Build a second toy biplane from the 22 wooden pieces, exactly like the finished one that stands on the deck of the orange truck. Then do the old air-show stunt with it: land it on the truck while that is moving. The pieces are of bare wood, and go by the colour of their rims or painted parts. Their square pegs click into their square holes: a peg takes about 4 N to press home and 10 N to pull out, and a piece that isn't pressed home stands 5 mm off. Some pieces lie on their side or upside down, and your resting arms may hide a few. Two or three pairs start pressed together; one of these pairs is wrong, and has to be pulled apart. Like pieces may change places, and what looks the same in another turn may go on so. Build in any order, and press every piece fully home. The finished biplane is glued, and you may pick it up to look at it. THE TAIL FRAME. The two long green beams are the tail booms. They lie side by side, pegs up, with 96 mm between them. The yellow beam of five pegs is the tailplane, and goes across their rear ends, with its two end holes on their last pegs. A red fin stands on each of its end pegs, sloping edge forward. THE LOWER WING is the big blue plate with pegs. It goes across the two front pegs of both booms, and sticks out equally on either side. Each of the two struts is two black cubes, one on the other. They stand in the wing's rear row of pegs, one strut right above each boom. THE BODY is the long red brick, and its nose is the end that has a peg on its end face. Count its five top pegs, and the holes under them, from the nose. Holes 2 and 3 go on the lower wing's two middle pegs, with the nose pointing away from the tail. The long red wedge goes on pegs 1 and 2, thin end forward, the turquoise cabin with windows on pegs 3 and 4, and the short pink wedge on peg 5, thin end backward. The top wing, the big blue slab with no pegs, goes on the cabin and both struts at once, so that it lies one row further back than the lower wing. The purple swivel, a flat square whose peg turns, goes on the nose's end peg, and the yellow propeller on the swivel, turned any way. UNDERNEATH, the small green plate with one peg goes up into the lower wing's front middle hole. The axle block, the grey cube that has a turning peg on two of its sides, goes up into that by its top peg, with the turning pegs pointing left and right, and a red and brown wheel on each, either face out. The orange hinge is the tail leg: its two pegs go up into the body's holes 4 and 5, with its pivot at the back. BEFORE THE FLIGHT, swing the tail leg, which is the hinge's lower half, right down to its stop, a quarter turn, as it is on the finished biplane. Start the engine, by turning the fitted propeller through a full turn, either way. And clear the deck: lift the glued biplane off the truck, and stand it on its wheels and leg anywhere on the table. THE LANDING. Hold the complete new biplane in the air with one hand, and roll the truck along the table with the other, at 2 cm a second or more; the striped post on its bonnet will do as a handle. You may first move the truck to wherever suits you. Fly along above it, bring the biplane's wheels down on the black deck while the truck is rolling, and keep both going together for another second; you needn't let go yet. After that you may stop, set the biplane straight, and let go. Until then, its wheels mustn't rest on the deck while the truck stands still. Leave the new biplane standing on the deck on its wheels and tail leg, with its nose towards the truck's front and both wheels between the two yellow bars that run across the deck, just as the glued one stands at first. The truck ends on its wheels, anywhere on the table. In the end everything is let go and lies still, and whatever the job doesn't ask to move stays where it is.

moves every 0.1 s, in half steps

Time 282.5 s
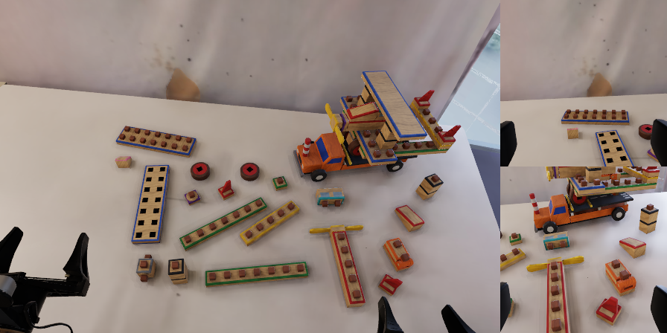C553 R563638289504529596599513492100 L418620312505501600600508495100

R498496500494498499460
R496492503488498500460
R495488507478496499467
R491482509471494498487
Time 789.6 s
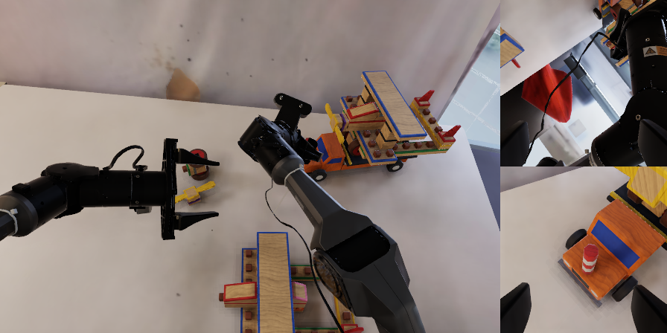C553 R525646384541571558583498444071 L483618332592533522502440580081

R524516515500508502500
R522518513501506504500
R522514511501506504500
R519512507500506502500
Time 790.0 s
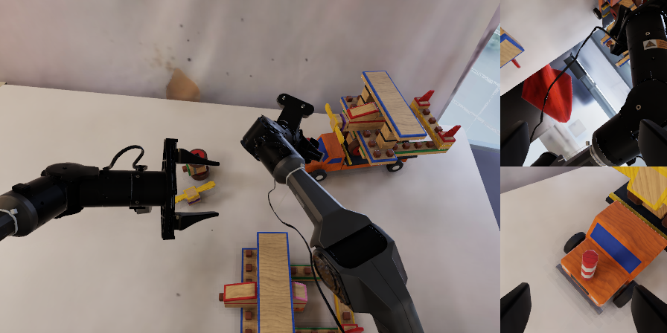C553 R527648385541570558582499443071 L483618332592533522502440580081

R517508506
R515506504
R514504502
R514504502
R514504502
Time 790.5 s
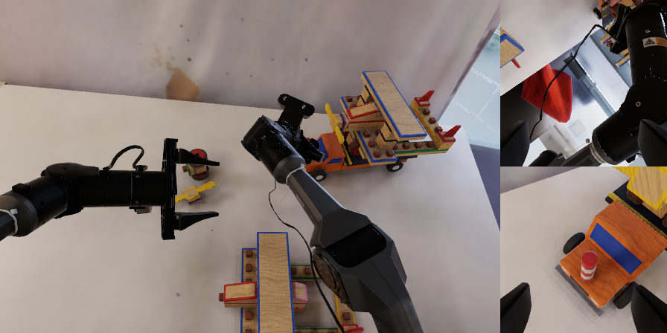C553 R527648386542570557581499442071 L483618332592533522502440580081

R512504502
R508504501
R504504499
hold
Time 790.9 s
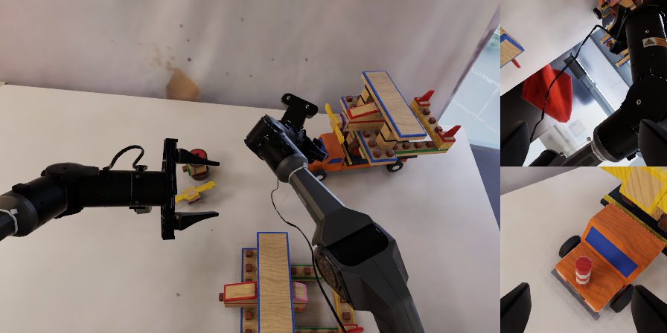C553 R529649386542571557580499441071 L483618332592533522502440580081

hold
hold
hold
hold
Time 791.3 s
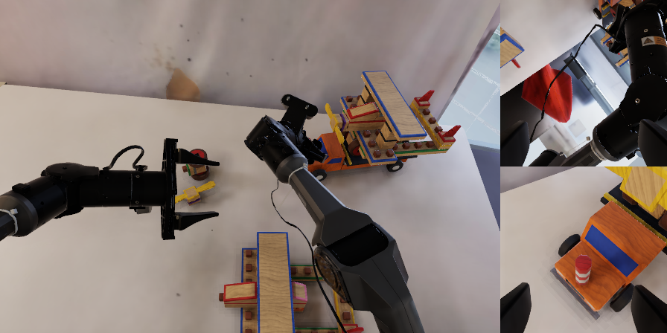C553 R529649386542571557581499441071 L483618332592533522502440580081

R508512511500500502465
R515522520500498502465
R513522518500498500479
R513524518
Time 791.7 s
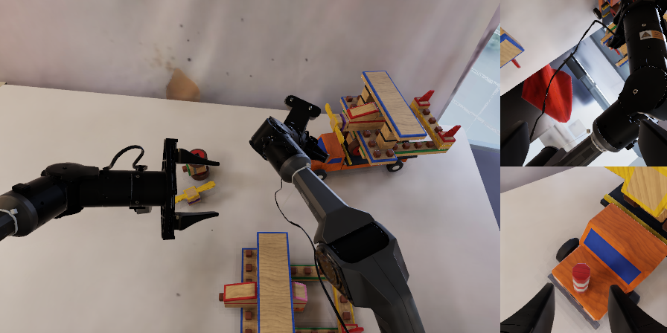C553 R531651388542571557581500441037 L483618332592533522502440580081

R509522519
R507518519
R508514517
R508512515
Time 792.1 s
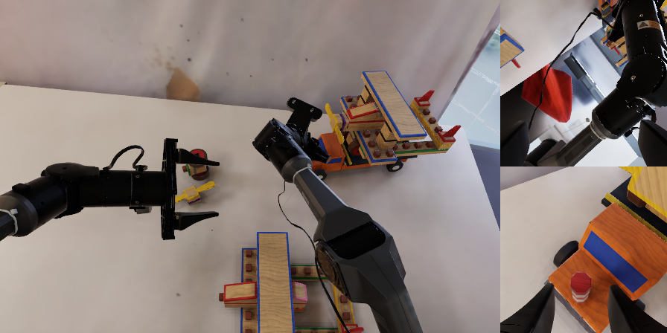C553 R533655390542571557580500440037 L483618332592533522502440580081

R506512515
R504512514
R504512514
R504510512
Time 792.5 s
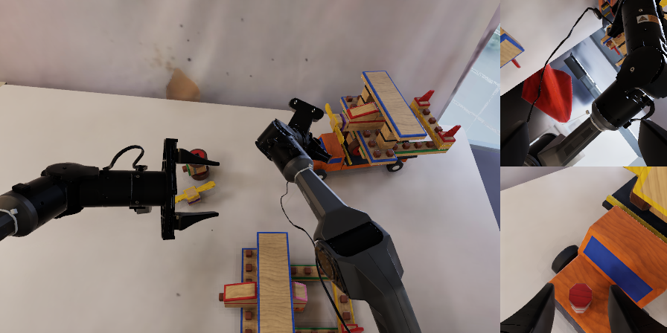C553 R534657392543570557580499441037 L483618332592533522502440580081

R501506508
R499504504
R496500503
R496500503
R496500503
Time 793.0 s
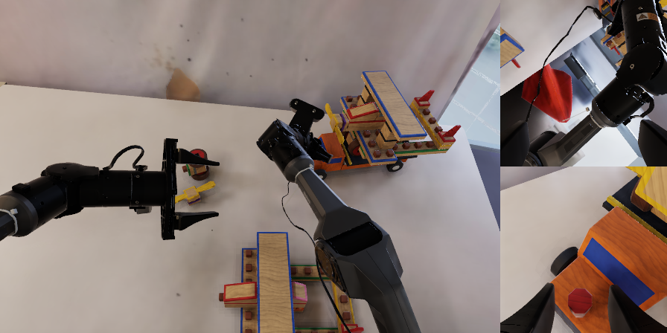C553 R535658393543570557580499441037 L483618332592533522502440580081

R496500503
hold
hold
hold
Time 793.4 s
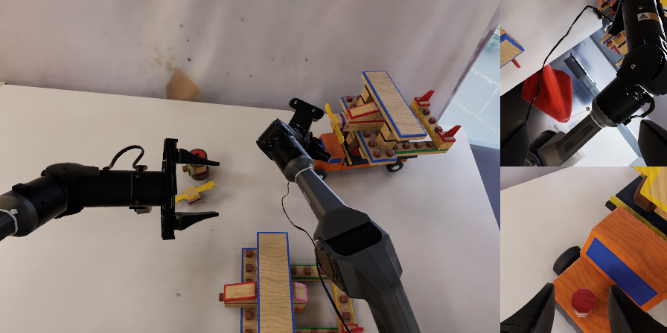C553 R534658393542571557581500441037 L483618332592533522502440580081

hold
R500500500500500500463
R500498500500500500463
R500498500500500500478
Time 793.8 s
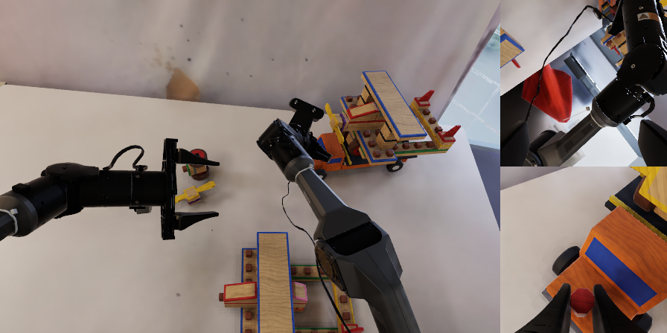C553 R534658393542571557581500441014 L483618332592533522502440580081

R498498500500500500487
R493498495500498500487
R486498488500496500487
R479500479500492500490
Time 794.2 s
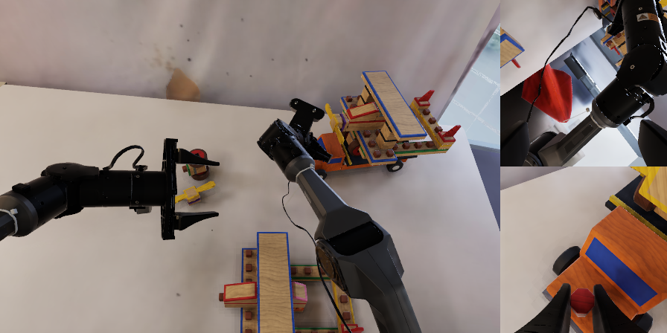C553 R534658393541571557581500442014 L483618332592533522502440580081

R474500471500490500490
R466500460500486500490
R455500450500482500490
R443502435500478498490
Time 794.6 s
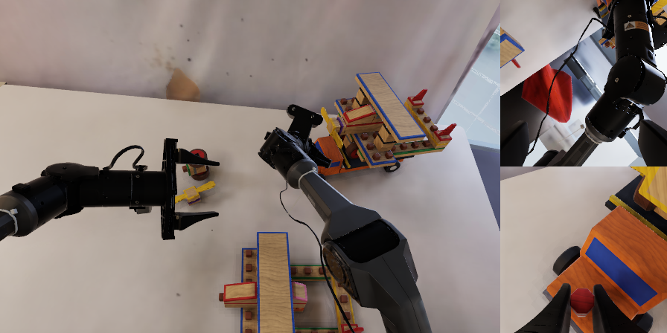C553 R531658388536571560585500448014 L483618332592533522502440580081

R435500426500476498490
R433500422500476500490
R435502420500476500490
R451500440500482500490
